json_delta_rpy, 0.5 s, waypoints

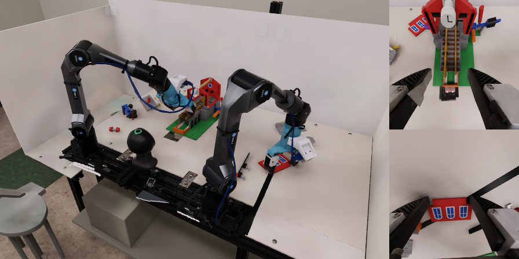R 258 -422 160, 0 0 -100, -85 53 0, 93. L 300 26 247, 58 -4 -81, -4 -100 2, 79. Camera -543 -509 840, 71 40 -57, 49 -87 0

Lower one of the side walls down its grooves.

{"right": {"position": {"x": 0.6, "y": 0.5, "z": -2.3}, "rotation": {"roll": -0.3, "pitch": 0.1, "yaw": 0.4}, "grip": 0.55}, "left": {"position": {"x": -0.1, "y": 0.0, "z": -0.1}, "grip": 0.86}}
